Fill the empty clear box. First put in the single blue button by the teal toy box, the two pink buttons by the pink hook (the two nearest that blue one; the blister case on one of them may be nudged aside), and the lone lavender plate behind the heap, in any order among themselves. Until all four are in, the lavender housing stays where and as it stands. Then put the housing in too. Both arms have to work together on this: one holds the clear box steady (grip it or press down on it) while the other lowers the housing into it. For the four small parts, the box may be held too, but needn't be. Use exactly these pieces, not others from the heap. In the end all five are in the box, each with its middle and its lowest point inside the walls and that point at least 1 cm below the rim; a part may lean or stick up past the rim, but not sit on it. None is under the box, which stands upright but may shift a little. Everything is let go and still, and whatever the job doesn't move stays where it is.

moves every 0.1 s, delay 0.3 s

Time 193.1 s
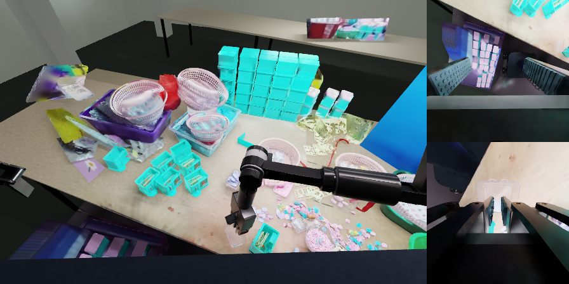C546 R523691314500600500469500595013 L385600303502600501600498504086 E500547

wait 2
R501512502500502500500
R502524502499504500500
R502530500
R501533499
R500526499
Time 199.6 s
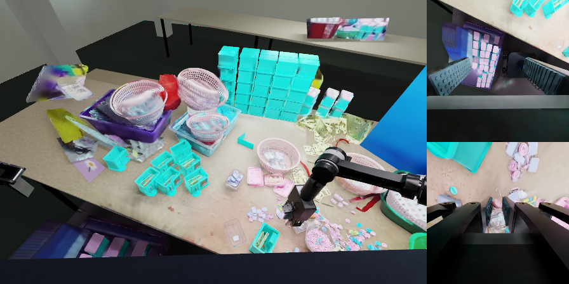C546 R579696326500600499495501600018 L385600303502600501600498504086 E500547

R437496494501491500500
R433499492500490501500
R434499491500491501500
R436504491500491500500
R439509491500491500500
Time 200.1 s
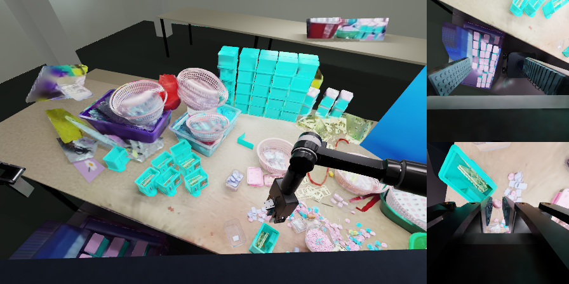C546 R554684323501600499483501599018 L385600303502600501600498504086 E500547

R457517493500495501500
R475523496
R490515498
R498504499
hold
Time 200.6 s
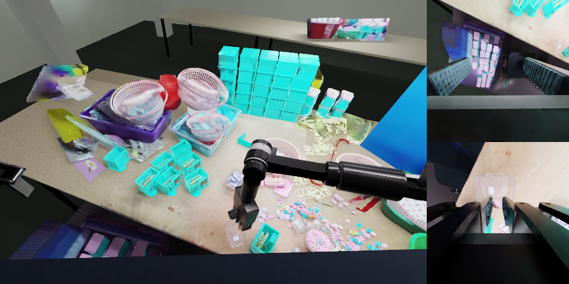C546 R526689319500600499471501596018 L385600303502600501600498504086 E500547

hold
R497511499
R495523499501499501500
R497530498
R499534499
R499527499
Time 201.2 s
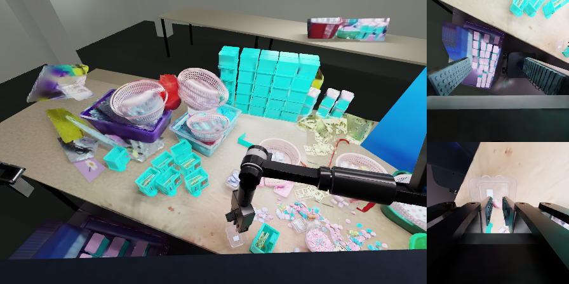C546 R525695319500600499471501596018 L385600303502600501600498504086 E500547

R499518499
R500509499500500500514
R500502499500500500512
R500500500500500500509
hold
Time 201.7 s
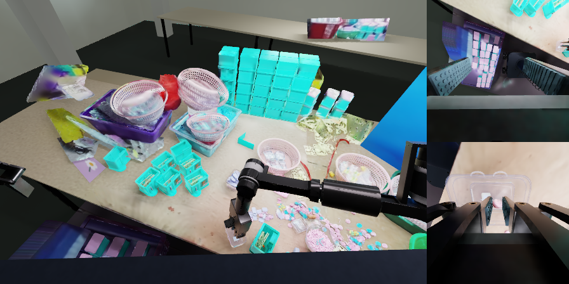C546 R524708318500600500470500596019 L385600303502600501600498504086 E500547

hold
hold
R500486500
R500472500
R501456501
R502445501
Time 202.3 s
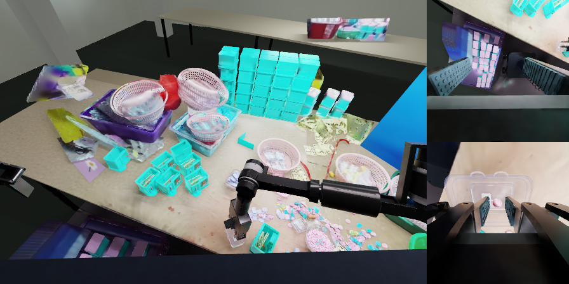C546 R524707318500600500470500595029 L385600303502600501600498504086 E500547

R524457506
R546472508
R557487507
R564497509500500499500
R564500508
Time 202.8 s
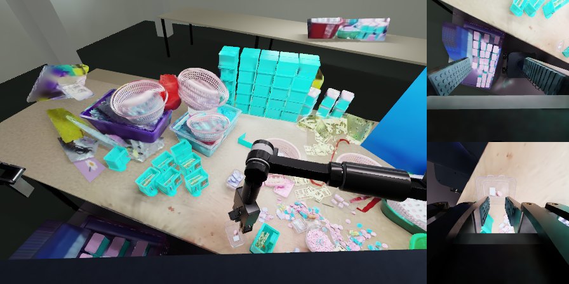C546 R530686319499600500469500595029 L385600303502600501600498504086 E500547

R565501508
R565502507
R563502507500500500500
R549520506
R535538504
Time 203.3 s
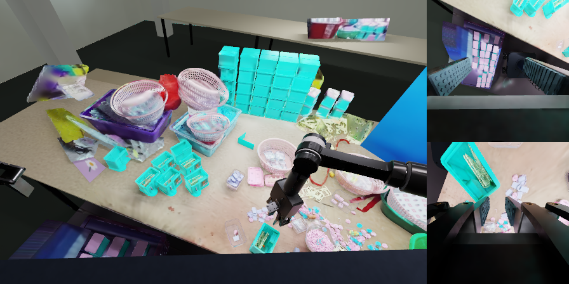C546 R563684323500600499468501595029 L385600303502600501600498504086 E500547

R518538500
R503533499
R500518499
R499504498
hold
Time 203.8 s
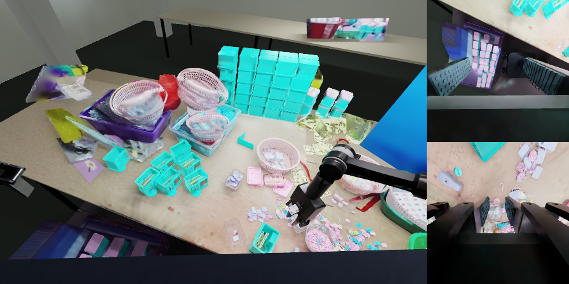C546 R582697326500600500469500595029 L385600303502600501600498504086 E500547

hold
R502510499500492500500
R504521497500484500500
R502521497500491500500
R500518498
R500512499
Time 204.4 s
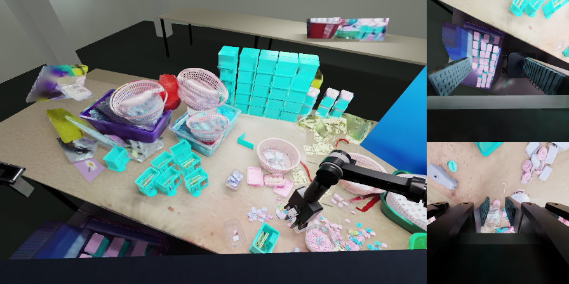C546 R582703326500600500460500592029 L385600303502600501600498504086 E500547

R500507499
R500504500
R499502500
R501501501
R503501501
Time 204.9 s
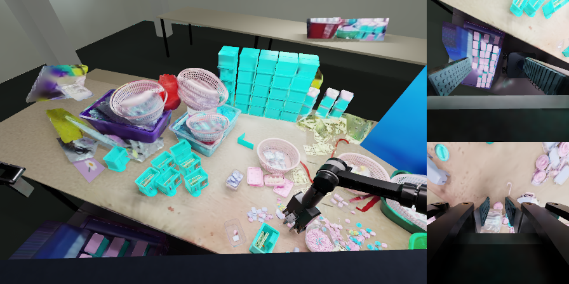C546 R583710325500600500456500590029 L385600303502600501600498504086 E500547

R502501501
hold
R499501500500500500485
R500501500500500500485
R500500500500500500490
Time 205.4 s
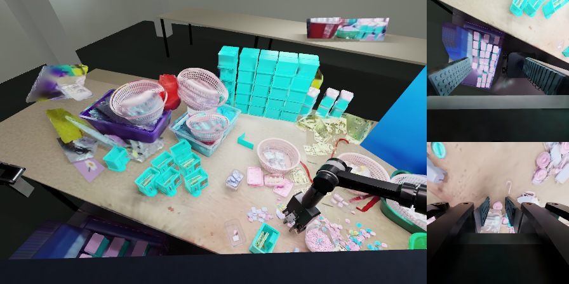C546 R583711325500600500456500590029 L385600303502600501600498504086 E500547

hold
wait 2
R496498498500500500506
R491496495
R493485497
R496474499
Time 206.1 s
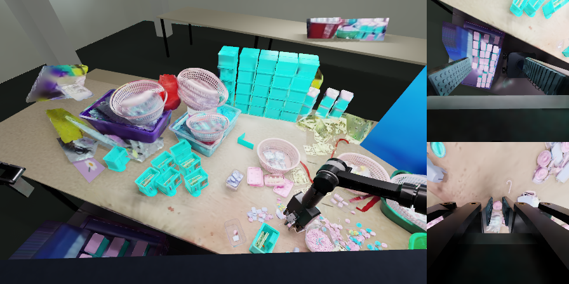C546 R583711325500600500456500590017 L385600303502600501600498504086 E500547

R497459500
R498448500
R482454499
R466462499501502500500
R452479496500503500500
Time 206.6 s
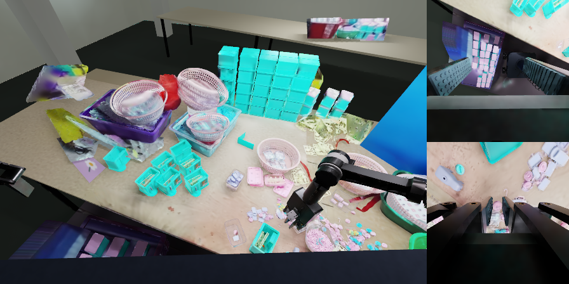C546 R580697323500600499455501589017 L385600303502600501600498504086 E500547

R443495496500504500500
R437500495500503500500
R439500494500503500500
R438500494500503500500
R438499493500503500500
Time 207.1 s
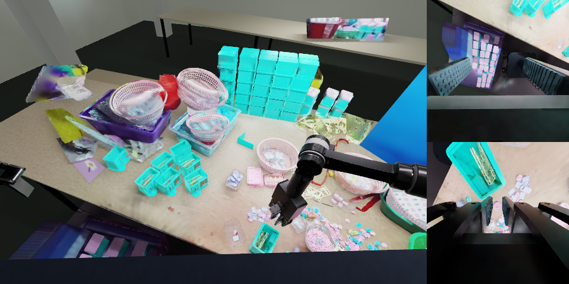C546 R558684321500600499462501592017 L385600303502600501600498504086 E500547

R443505494500503500500
R445510494500502501500
R464517496
R480522497
R492514498
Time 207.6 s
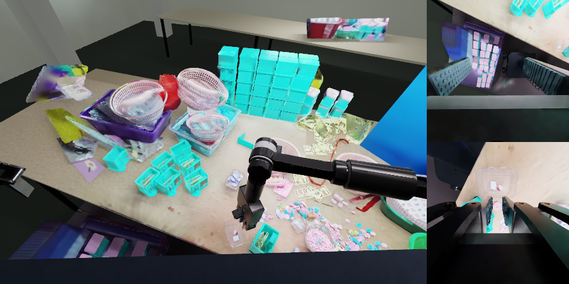C546 R527686318501600499469501595017 L385600303502600501600498504086 E500547

R499504499
hold
hold
hold
R499512501
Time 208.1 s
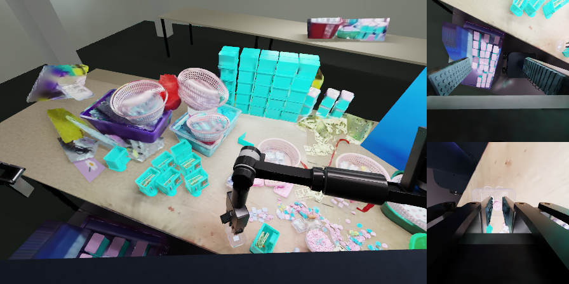C546 R520693317501600499470501595017 L385600303502600501600498504086 E500547

R498523501
R499530499
R500533499
R500526499
R500518498
R500508499500501500514
R500502499500501500512
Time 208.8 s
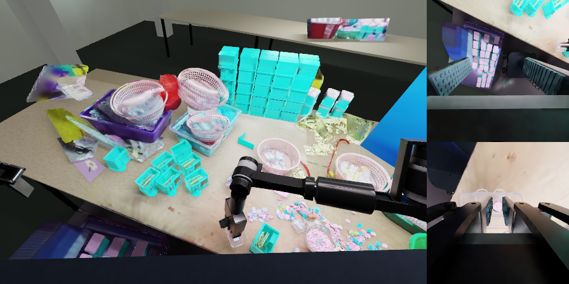C546 R519705317500600499470501595017 L385600303502600501600498504086 E500547

R500500500500500500510
hold
hold
hold
R500486500
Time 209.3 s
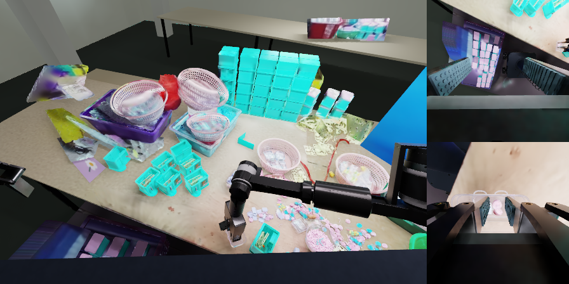C546 R519709317500600499470501595028 L385600303502600501600498504086 E500547

R500472500
R501456501
R502445501
R523457495500507500500
R544473487500514500500
R556488484500516499500
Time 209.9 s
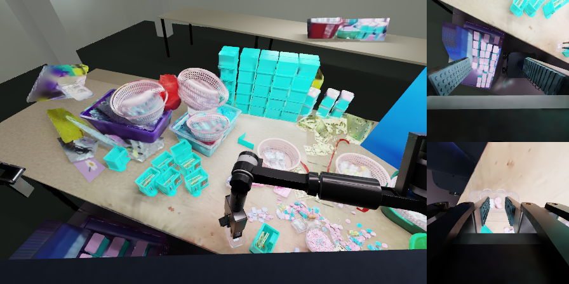C546 R519694316500600499470501595028 L385600303502600501600498504086 E500547

R561498483500517499500
R563501482500517499505
R560500479500516500505
R563501480500517500500
R563502481500518499500
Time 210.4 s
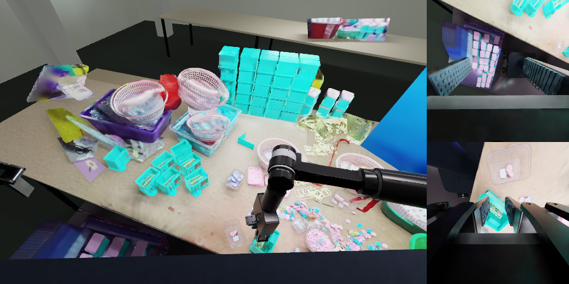C546 R544684309500600499496501600028 L385600303502600501600498504086 E500547

R550521486500513499500
R536539489500508500500
R519539493500504500500
R506533497
R500517499
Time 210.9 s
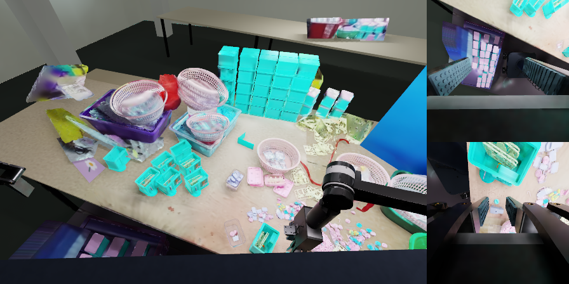C546 R572689300500600499523501597031 L385600303502600501600498504086 E500547

R499504499
hold
hold
hold
R498511501
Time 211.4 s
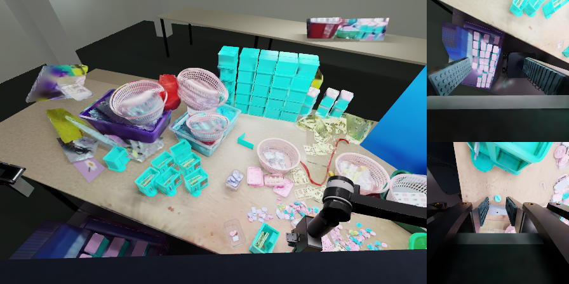C546 R575700299500600499525501597031 L385600303502600501600498504086 E500547

R495521502
R496521500
R498518499
R500513499
R500508499
R500504500
R500503500
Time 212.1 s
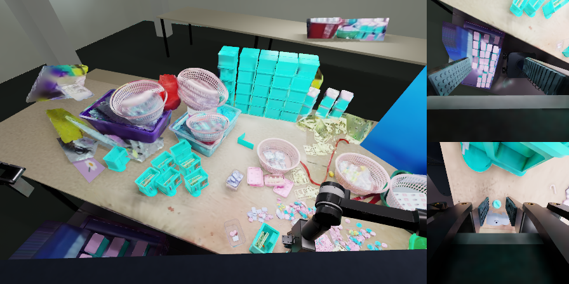C546 R574709299500600499525500597031 L385600303502600501600498504086 E500547

R500502500500500499482
R500500500499500499482
R499500500499500500488
hold
hold
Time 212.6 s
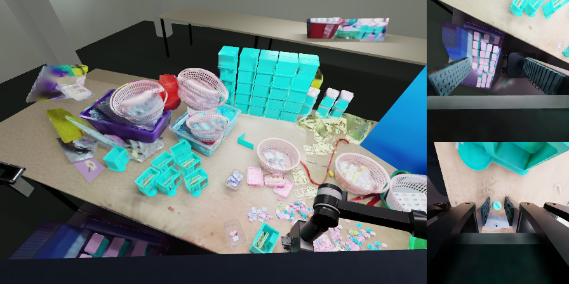C546 R574711299501600499525500597022 L385600303502600501600498504086 E500547

hold
R500486499500500500506
R501472499
R500456500
R501446501
R484452507501493500500
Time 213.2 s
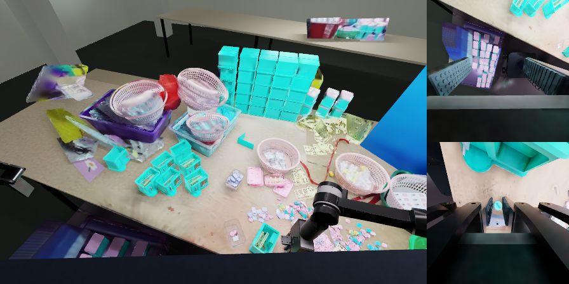C546 R574707299501600498525501597017 L385600303502600501600498504086 E500547

R467462513501485500500
R452480516501482501500
R441494518500481501500
R439499518500481500500
R438499517501480501500
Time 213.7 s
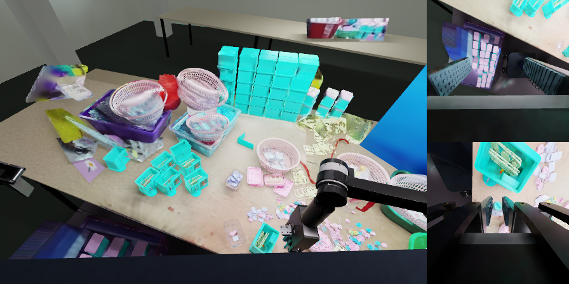C546 R564685302501600499511501599017 L385600303502600501600498504086 E500547

R440504517500481501500
R445509516500482501500
R463517510500490500500
R479522504
R491514500
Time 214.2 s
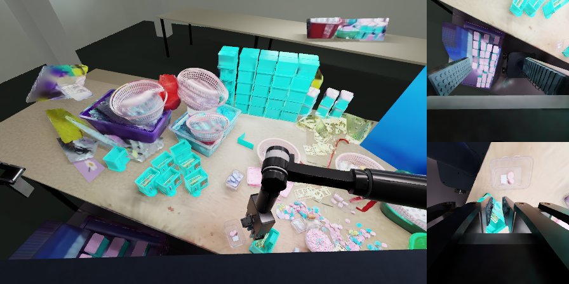C546 R534686311500600500475500597017 L385600303502600501600498504086 E500547

R497503499
hold
hold
hold
hold
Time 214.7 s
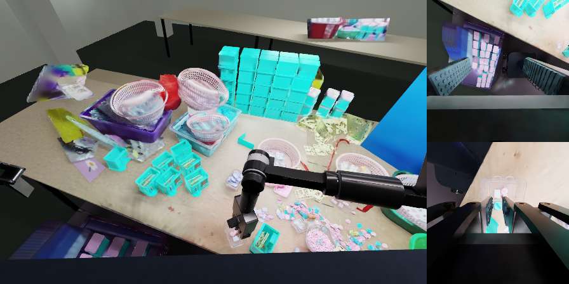C546 R526692313500600499470501596017 L385600303502600501600498504086 E500547

R500512501500501500500
R500524502500502500500
R499531500
R499534499
R499527498
R500519499
R500509500500500500514
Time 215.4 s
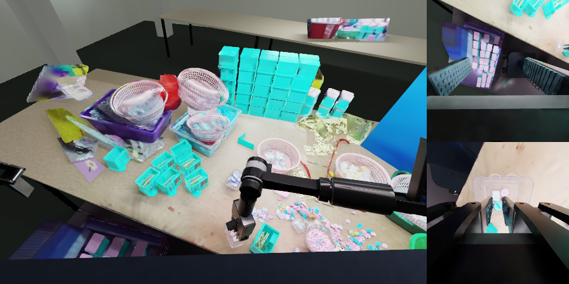C546 R525702314500600500472500596017 L385600303502600501600498504086 E500547

R500501499500501500512
R500500499500500500509
hold
hold
hold
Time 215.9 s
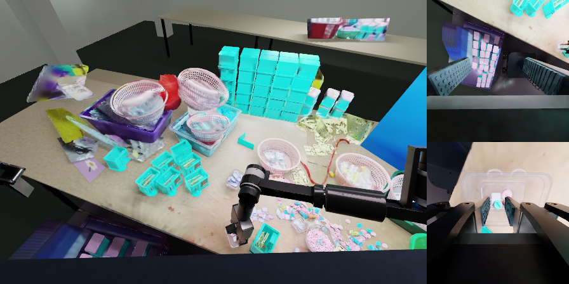C546 R526709314500600500472501596028 L385600303502600501600498504086 E500547

R500486500 L511508505501503499500
R500473500 L522516510503505498500
R501459502 L535525515504508498492
R501448501 L544531519505511498492
R519456496501507500509 L547533521506511497490
R539468491501514500509 L548534521505511496500
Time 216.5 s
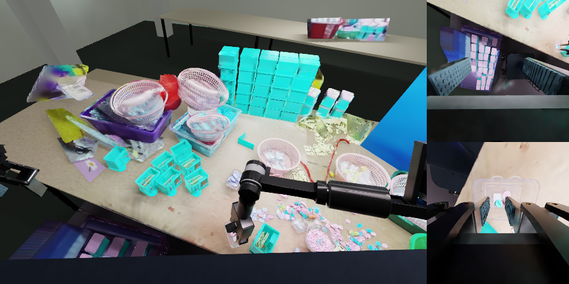C546 R525701313500600499471501596028 L392605306503600504600497498085 E500547

R552485487500516500517 L549534520505512496494
R558497485500516500512 L550535518506512497494
R561501485500516500519 L551535517506512497492
R561503485500517500513 L552537514506512497500
R561501485500518499512 L552534511506512497493
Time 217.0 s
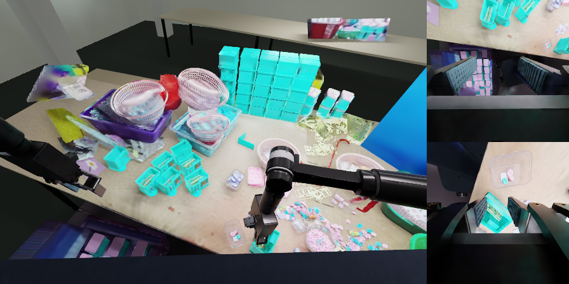C546 R542684308500600500491500600041 L417622318511599513597492477070 E500547

R561502484500517499506 L554534509506512497500
R552515485500512500500 L554534505505511497493
R545526487500508500500 L555532500505512497500
R524528490500504500500 L556531496505512496493
R508529496 L556532493505512497500
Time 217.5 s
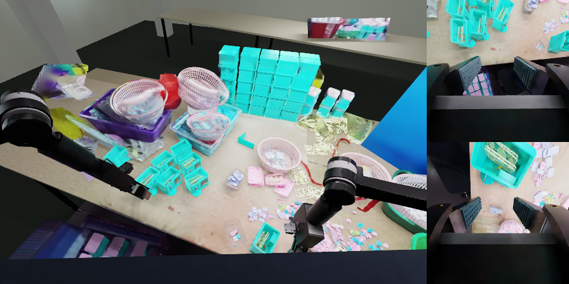C546 R572685301500600500521501598058 L445640326520596521589491455059 E500547

R501516499 L556530489505512497493
R499504499 L557529486506513496500
R500500500 L556528481506513496492
L554527479506512497500
L556527479506512497493
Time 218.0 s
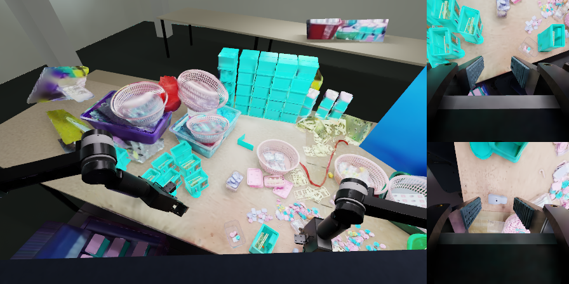C546 R581698296500600499526501596059 L474659323531592525576492435048 E500547

L555528479505512497500
L547535481503508497493
L538542485501504498500
L523538491501502500495
L509532495
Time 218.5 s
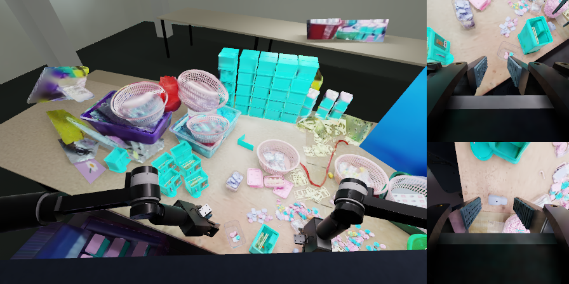C546 R581698296500600500526501596059 L503675314541587527560496420036 E500547

L503517497
L500504499
hold
hold
R501509500500505499500 L503507500500500499479
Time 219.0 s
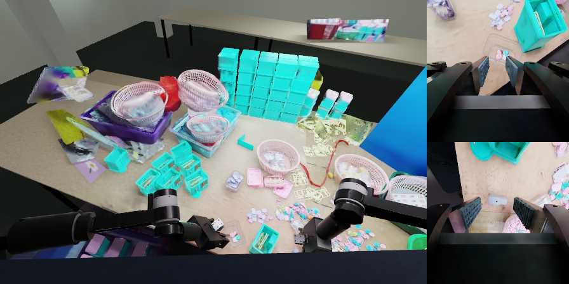C546 R580698296500600500526501596059 L511691311542587527558496419031 E500547

R502519501500511499500 L505514500500500499479
R501521500499506500500 L504514499499500500489
R500521499 L504511499499500500506
R499516499 L502505499500500500505
R499510499
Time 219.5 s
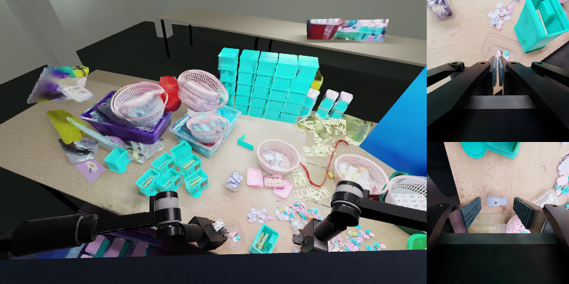C546 R581703296500600500535500594059 L512694311543586527558496419004 E500547

R500505500500500500480
R500502500500500500480
R500500500500500500486
R500500500500500500494
R500500500500500500494
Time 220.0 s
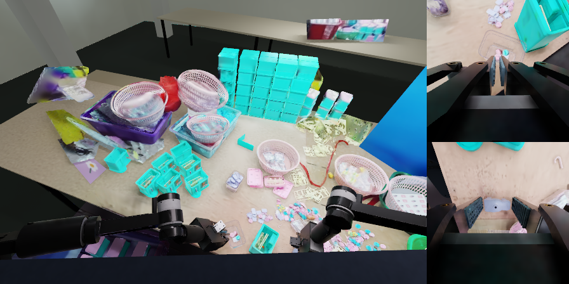C546 R581709296500600499535501594049 L513696311543586526558496419007 E500547

R500500500500500500494
R500500500500500500504 L501501501
L501503501
L501503500
L501502500
L501502500
hold
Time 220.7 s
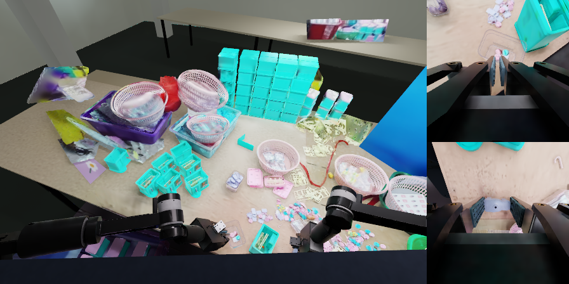C546 R581709296500600499535501594045 L513697311543586526558496419007 E500547

L500501500
hold
L500501500
L500502500
L501502500
hold
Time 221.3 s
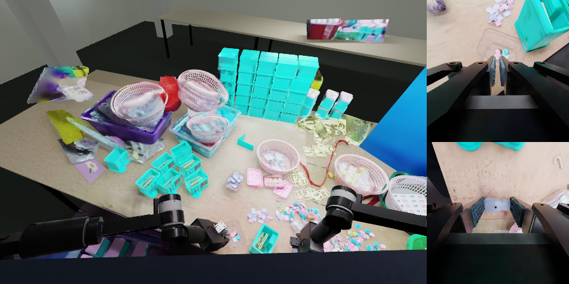C546 R581709296500600499535501594045 L514698311543586526558496419007 E500547

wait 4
L500501500
hold
hold
hold
L501501500
hold
hold
hold
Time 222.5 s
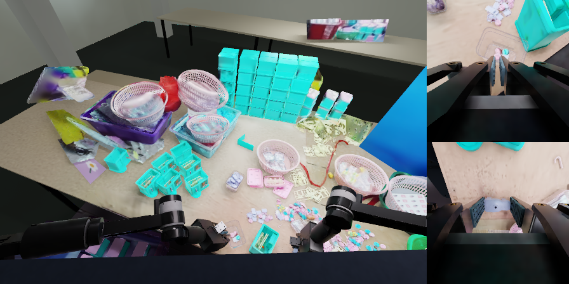C546 R581709296500600499535501594045 L514699311543586526558496419007 E500547

hold
hold
L500501500
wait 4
R500486500
R500472500
R501456500
R501444500
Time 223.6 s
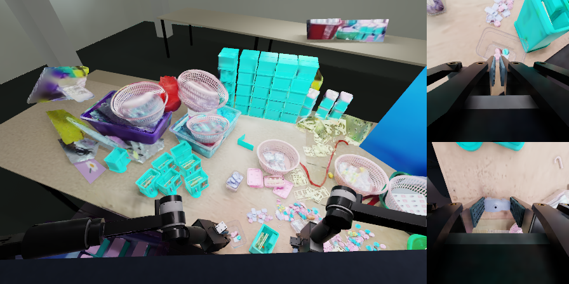C546 R581708296500600499535501594045 L515699311543586526558496419007 E500547

R499455504500514500500
R496469504499527500500
R490479504499531500500
R485485505499534500500
R482493507498534500500
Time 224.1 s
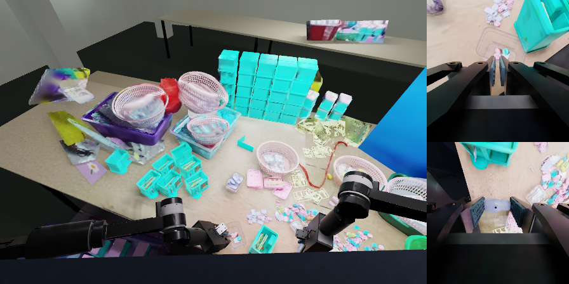C546 R586691294500600498549502587045 L520703310544586527558496419007 E500547

R481497507498533500500
R480498507499533500500
R479499507499533500500
R479500507498533501500
R480500507498533501500
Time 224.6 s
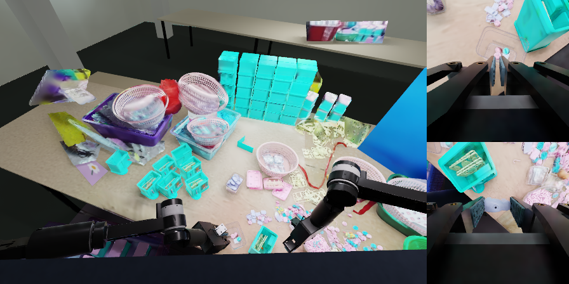C546 R577688297498600496592503538045 L520705310543586526558496419007 E500547

R481499507498533500500
R480499506498533500500
R480499507499533500500
R480499507499533500500
R480500507498533501500
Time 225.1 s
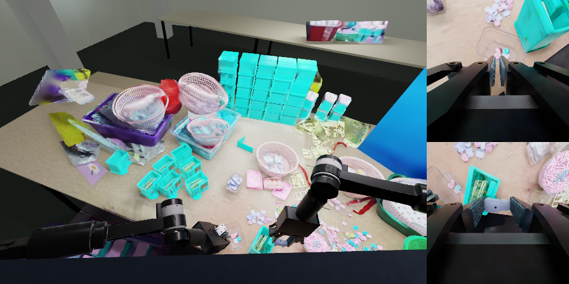C546 R566688301495600494596503473045 L520705310543586526558496419007 E500547

R480500507498533501500 L500500501
R480500507498533500500
R480499507499533500500
R470499510499525500500
R460500513499515500500
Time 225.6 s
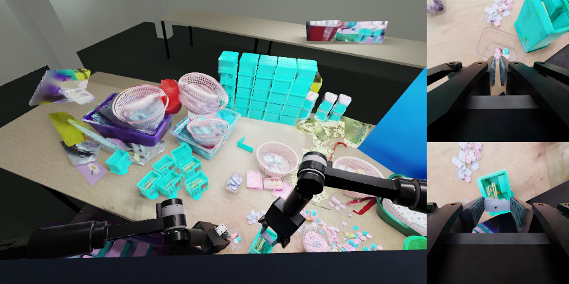C546 R556688304492600495558501419045 L520705310543586526558496419007 E500547

R453506516500507500500
R448513517
R467521510
R484526502
R494516500
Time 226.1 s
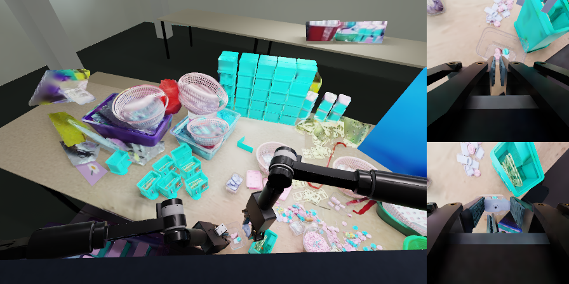C546 R536690311491600497528500404045 L520705310543586527558496419007 E500547

R498503499
hold
hold
L500500500
R500511500
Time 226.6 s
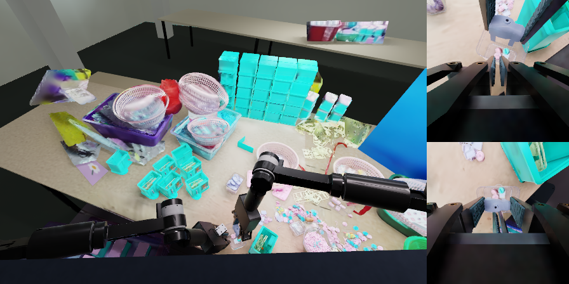C546 R530698313491600497527500404045 L520705310543586526558495419007 E500547

R500523499499501500500
R498529498
R497531498
R498524498 L500501500
R498517498
R499508499500500500514
R499501499500500500511
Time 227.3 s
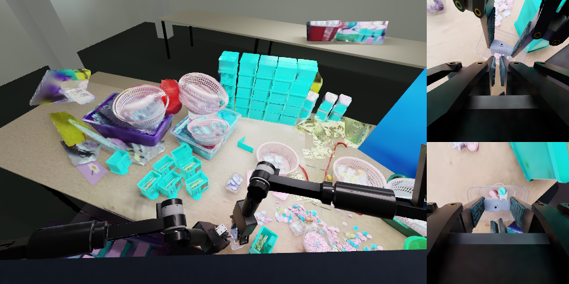C546 R529710312491600497527499404045 L520705310543586526558495419007 E500547

R500500500500500500509 L500499500
hold
hold
hold
R501489500
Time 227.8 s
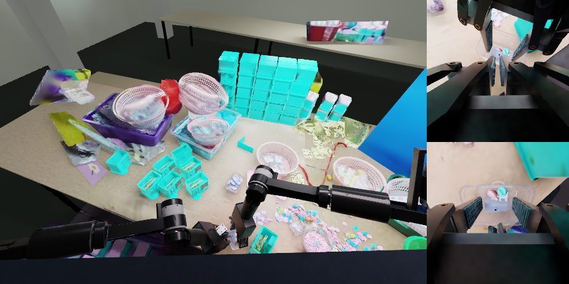C546 R529713312491600497527499404055 L521705310544586527558496419007 E500547

R502479500
R502468501 L496491498
R505460503 L493482497
R505457503 L489474495500500500528
R505455503 L486469493500500500528
R505462503 L488474495500499500535
